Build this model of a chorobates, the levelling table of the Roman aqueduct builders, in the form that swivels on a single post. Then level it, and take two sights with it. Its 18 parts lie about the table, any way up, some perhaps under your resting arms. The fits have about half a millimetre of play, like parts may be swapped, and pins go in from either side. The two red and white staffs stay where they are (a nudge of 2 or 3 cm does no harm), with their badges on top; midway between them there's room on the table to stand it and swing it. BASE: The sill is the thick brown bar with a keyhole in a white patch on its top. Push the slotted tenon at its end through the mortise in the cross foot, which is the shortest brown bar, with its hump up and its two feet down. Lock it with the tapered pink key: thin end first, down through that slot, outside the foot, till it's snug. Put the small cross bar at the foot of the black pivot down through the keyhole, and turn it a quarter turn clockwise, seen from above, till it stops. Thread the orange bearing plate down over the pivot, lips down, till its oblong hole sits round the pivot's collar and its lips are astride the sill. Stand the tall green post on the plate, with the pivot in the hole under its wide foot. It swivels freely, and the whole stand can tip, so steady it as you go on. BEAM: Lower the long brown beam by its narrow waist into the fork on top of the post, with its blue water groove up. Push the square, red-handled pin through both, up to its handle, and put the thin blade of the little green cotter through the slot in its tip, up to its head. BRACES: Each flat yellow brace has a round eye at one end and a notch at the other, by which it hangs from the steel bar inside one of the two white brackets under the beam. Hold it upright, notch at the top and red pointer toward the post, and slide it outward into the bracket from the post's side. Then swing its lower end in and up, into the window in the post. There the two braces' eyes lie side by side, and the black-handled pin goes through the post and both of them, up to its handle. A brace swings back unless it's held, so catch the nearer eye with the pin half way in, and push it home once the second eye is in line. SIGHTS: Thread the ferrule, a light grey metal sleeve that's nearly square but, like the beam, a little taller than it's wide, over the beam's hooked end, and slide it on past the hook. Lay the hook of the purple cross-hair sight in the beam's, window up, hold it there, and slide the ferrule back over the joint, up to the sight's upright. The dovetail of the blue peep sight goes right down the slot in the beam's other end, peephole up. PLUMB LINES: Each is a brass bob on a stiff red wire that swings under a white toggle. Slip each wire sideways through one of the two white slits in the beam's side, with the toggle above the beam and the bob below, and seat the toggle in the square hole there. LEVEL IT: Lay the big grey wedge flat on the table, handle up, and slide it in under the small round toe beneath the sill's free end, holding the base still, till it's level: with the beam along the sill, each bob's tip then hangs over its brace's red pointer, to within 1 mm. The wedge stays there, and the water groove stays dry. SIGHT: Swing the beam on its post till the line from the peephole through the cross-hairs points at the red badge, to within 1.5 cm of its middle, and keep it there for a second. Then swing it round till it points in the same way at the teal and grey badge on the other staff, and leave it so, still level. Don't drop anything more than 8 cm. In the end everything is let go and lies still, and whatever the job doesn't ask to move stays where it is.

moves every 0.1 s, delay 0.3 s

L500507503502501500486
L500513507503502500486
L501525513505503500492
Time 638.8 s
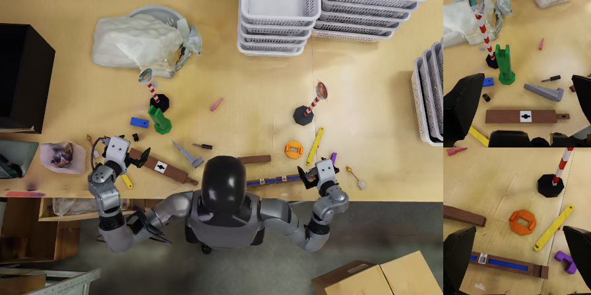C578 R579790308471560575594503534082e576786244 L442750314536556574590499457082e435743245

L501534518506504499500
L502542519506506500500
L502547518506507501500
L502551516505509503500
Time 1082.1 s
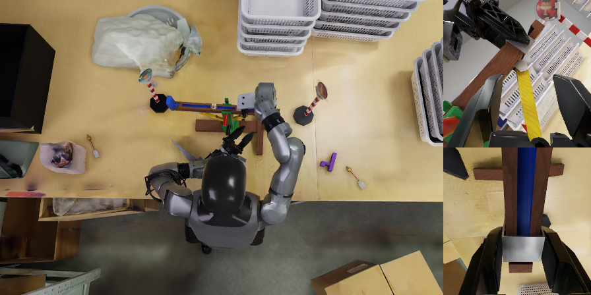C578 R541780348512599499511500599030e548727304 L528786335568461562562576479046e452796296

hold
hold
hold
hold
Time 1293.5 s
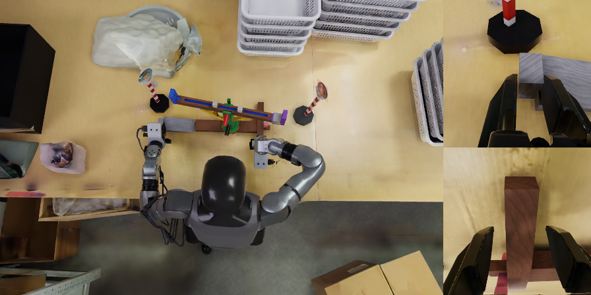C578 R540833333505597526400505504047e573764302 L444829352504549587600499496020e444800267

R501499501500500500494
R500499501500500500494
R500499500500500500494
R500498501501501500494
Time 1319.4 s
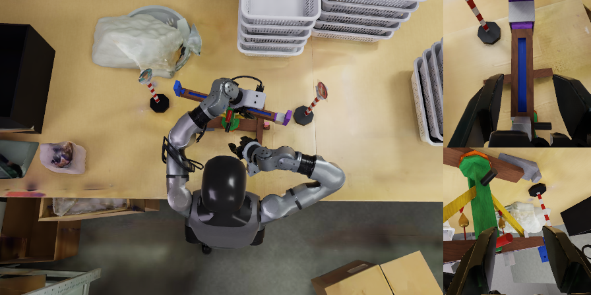C578 R513776322454575548415477454042e580741289 L533771345562577486471505404045e476747318

L496500508503498504500
L498497507503498502500
L499495507504498501500
L500493507504498500500
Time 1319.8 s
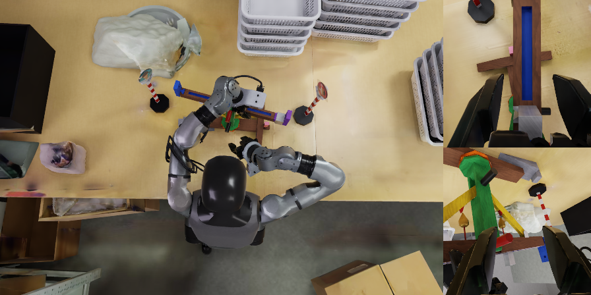C578 R513776322454575548415477454042e580741289 L530777347551584485471500404045e479747317

L501491506504499499500
L501490506504499498500
L501489506504499497500
L502489505504499498500
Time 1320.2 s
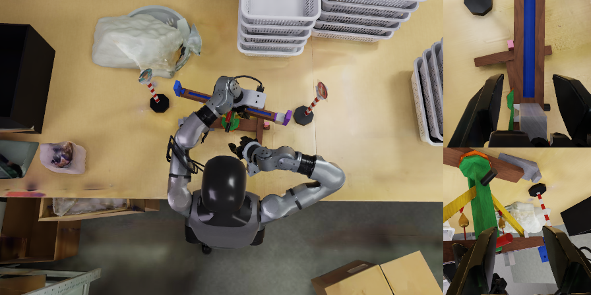C578 R513776322454575548415477454042e580741289 L529779347548586484472498404045e480747317

L502489505504499498500e499491497
L502490506505499498500
L503490505504499497500
L502490505504499496500
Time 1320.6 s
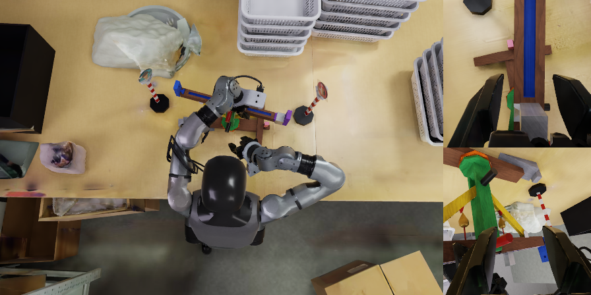C578 R513776322454575548415477454042e580741289 L528779348547587485472498404045e481747317

L502489505504499496500
L502489505504499497500
L503489505503499497500
L503489505503499497500
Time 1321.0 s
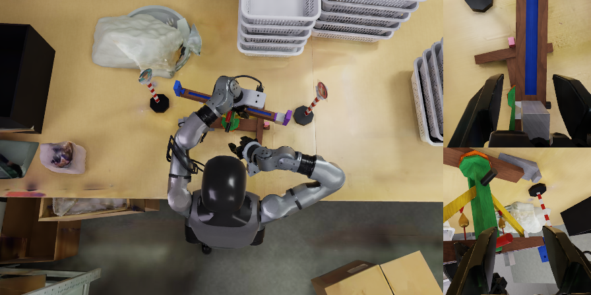C578 R513776322454575548415477454042e580741289 L528779348547587485473499404045e481746317

L503489505504499497500
L502490505504499497500
L502490504504499497500
L502489505504499497500
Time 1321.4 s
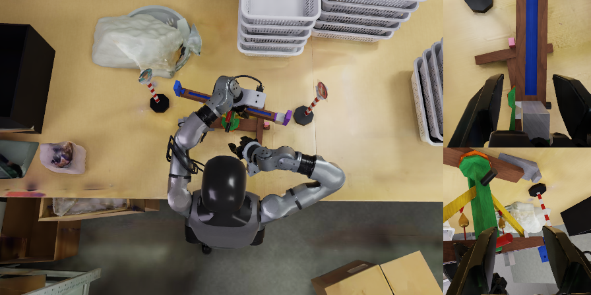C578 R513776322454575548415477454042e580741289 L528779348547587485472499404045e481746317

L502489505503499497500
L503490505503499497500
L503490505504499497500
L503490505504499497500
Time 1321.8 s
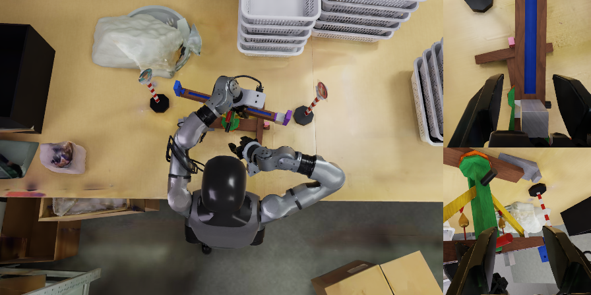C578 R513776322454575548415477454042e580741289 L528779348547587485472499404045e480746317

L503490504504499497500
L502489505503499497495
L502490505503499497495
L503490505503499497495
